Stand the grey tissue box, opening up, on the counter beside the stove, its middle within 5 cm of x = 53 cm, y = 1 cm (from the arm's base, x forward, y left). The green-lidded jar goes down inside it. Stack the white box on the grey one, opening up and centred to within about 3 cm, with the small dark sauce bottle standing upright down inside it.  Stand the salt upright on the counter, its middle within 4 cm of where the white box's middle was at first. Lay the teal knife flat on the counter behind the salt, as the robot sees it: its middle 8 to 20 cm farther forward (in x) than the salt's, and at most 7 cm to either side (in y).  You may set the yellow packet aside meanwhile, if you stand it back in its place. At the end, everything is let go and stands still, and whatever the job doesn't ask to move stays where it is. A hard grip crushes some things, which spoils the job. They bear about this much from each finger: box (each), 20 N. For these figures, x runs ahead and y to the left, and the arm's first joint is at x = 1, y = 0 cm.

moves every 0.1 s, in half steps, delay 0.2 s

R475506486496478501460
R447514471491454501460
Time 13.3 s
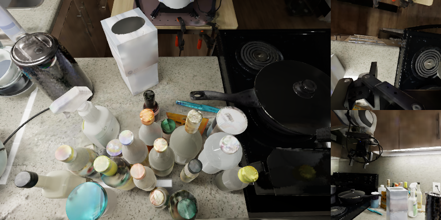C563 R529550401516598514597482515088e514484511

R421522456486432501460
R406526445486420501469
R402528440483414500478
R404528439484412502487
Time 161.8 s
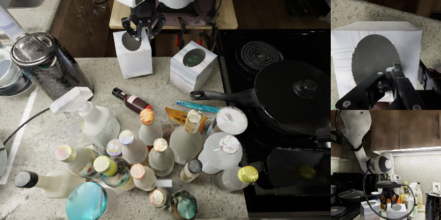C563 R486613374492600498596508525027e513482472

hold
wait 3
R510470507500494500500
R521438512500488500500
R537390520500478500500
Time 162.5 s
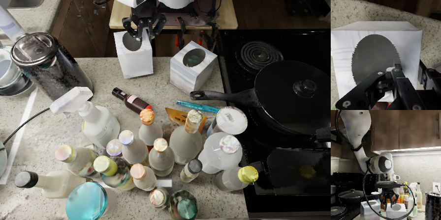C563 R486613375492600498596508526027e513482473

R547352528498472501500
R557336531498466501500
R562336532497464502500
R581368516495462504500
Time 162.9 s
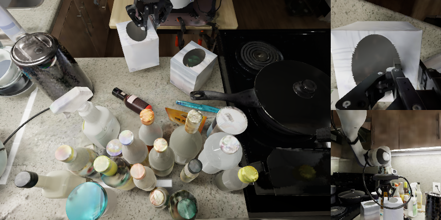C563 R495593377494600499592506539027e513481486

R596398497495462504500
R622436474498458504500
R639460457500456503500
R640488448500458503500
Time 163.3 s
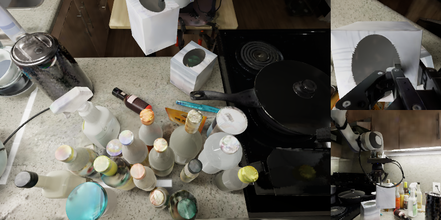C563 R509578377494600495584507554027e513481495

R635508445500460503500
R597538453501468502500
R563560457501476502500
R529564462500484500500
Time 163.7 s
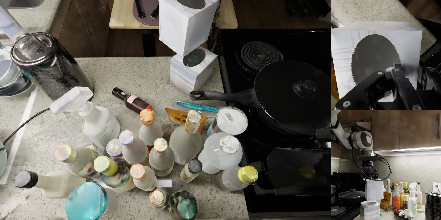C563 R531576373495600494570508571027e515480492

R509562469500490500500
R501550474
R500542480
R498528484
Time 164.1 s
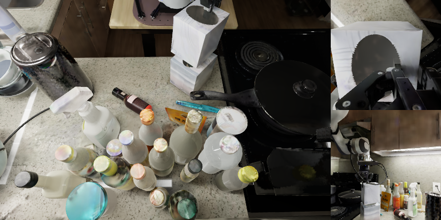C563 R535585370494600496565506576027e517480485

R498518487
R496512488
R496508488494500499500
R496508491
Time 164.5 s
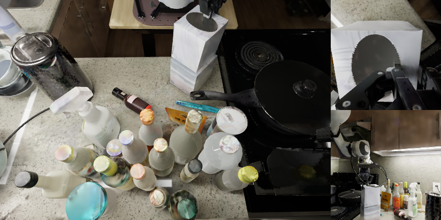C563 R535587369495600496565507576027e517480483

R495506496
R493504497
R494502499
R496502501
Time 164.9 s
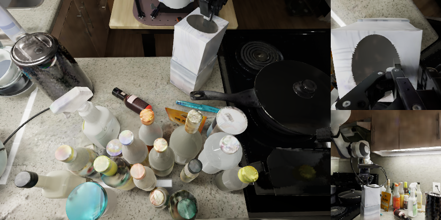C563 R535588368495600494565508576027e517480482

R496502501
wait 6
R498502501500500500518
R498500501500500500518
R498498501500500500516
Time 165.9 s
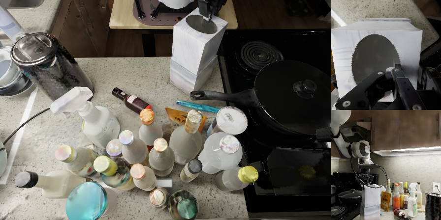C563 R535588368495600494565508576028e517480482

R502494499500500500508
R503468498
R503444498
R499422496499506498500
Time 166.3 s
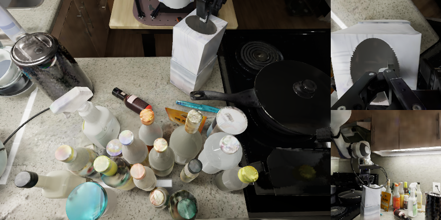C563 R534589369495600495565507576045e517480483

R493406497502514499500
R483404497505534494500
R475408496509552491500
R459422488509568489500
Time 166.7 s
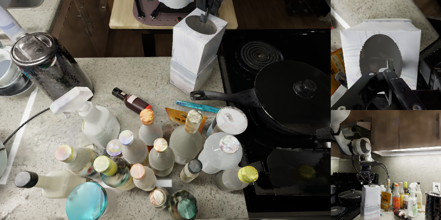C563 R532580367495600494568508573045e517480485

R447436481511578487500
R446456480515586487500
R449472477518590487500
R451488473521594488500
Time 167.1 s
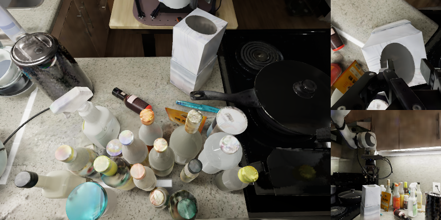C563 R522570366500600499591500541045e516480484

R452496471521594488500
R451502469521594488500
R445504468521594488500
R445508468521596488500
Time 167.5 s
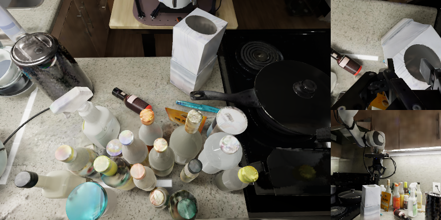C563 R511572363507600504600493496045e515481478

R445512468521596488500
R445520468518594484500
R443524469517594483500
R441534469515594479500
